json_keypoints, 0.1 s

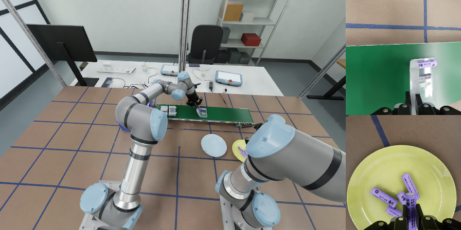R 374 -485 68, 0 0 -100, -39 -92 0, 14. L 678 -130 134, -1 -42 -91, -2 -91 42, 9. Camera -115 29 936, 66 3 -75, 6 -100 2
{"right": {"points": [373.9, -485.7, 188.3, 380.5, -469.6, 68.4, 367.6, -500.7, 68.2]}, "left": {"points": [679.1, -78.9, 242.3, 677.4, -142.9, 139.7, 678.0, -116.4, 127.4]}}

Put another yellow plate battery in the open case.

{"right": {"points": [375.2, -485.7, 189.6, 379.6, -475.9, 69.6, 371.9, -494.4, 69.5]}, "left": {"points": [679.1, -78.8, 242.1, 677.5, -138.9, 137.7, 677.9, -120.3, 129.0]}}
